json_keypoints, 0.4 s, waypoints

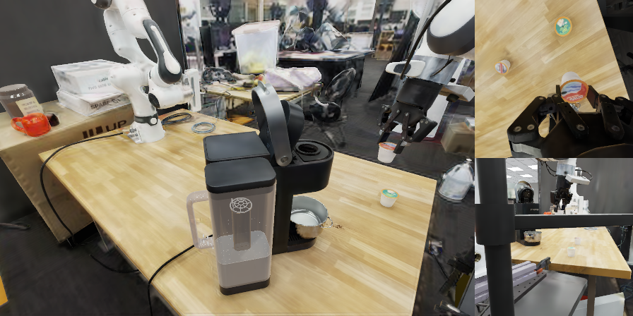R 440 -68 237, 10 20 -97, -92 38 -1, 49. Camera 259 589 527, 69 -53 -50, -62 -78 -3
{"arm": {"points": [428.9, -92.8, 353.8, 472.5, -81.7, 237.3, 408.5, -55.2, 236.4]}}

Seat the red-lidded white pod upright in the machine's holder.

{"arm": {"points": [473.2, 56.2, 464.7, 497.0, 72.4, 347.3, 471.0, 85.6, 347.5]}}
